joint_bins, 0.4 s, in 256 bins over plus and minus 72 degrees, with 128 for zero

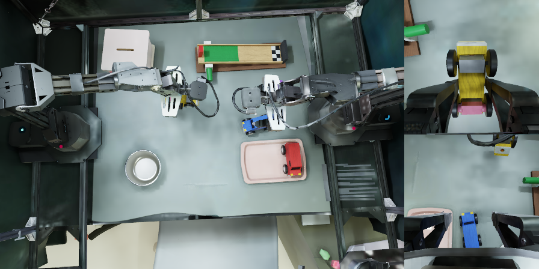R joints -1 -22 32 1 54 -1, -5 -142 191, 0 43 -90, 100 2 1, 58. L joints 11 3 21 0 50 18, 78 79 103, 3 -25 -97, -99 14 -7, 36. Camera -213 25 1029, 18 -1 -98, -6 -100 0

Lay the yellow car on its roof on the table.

128 128 128 128 128 128 253 131 142 117 128 143 131 0
